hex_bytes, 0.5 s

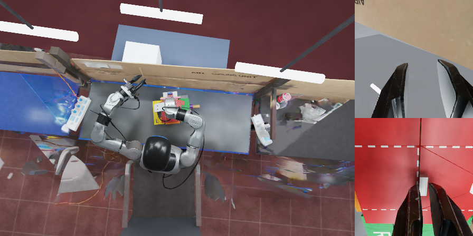R -35 1128 221, 0 100 0, -9 0 100, 8. L -177 937 347, 73 5 68, -68 7 73, 25. Camera 1270, 0 99 15, 100 0 0

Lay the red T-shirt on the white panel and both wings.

7F48177F87F47EE7F9B58800800800800800800AD2
